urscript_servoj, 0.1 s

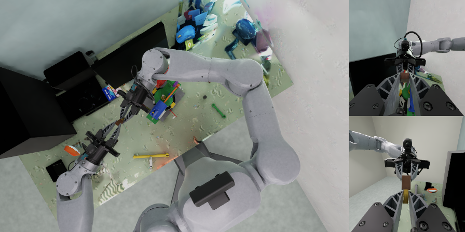R joints -13 -70 -2 -69 75 1 67, 358 162 337, -46 87 -17, 89 44 -14, 7. L joints -17 11 38 -116 -80 -8 -47, 352 179 358, 43 -90 -9, -89 -44 15, 17. Camera 247 5 1154, 4 -2 -100, -50 -87 0
servoj([-0.2350, -1.2153, -0.0287, -1.2106, 1.3034, 0.0144, 1.1633]) # right
rq_move(233) # right
servoj([-0.3015, 0.1927, 0.6605, -2.0287, -1.3977, -0.1403, -0.8182]) # left
rq_move(201) # left

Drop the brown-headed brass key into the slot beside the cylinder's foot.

rq_move(255) # right
servoj([-0.3037, 0.1920, 0.6572, -2.0247, -1.3989, -0.1358, -0.8226]) # left
rq_move(255) # left
